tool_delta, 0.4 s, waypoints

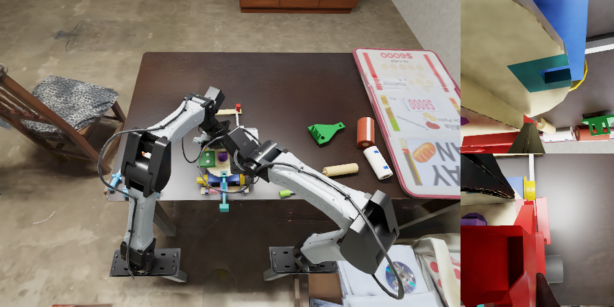R 58 677 376, -3 85 53, 100 0 5, 8. L 21 739 467, 56 82 -11, 21 -1 98, 0. Camera 843, 1 86 51, 100 -2 0

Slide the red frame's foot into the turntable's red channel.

R497501507500497499492 L502494505502500498500
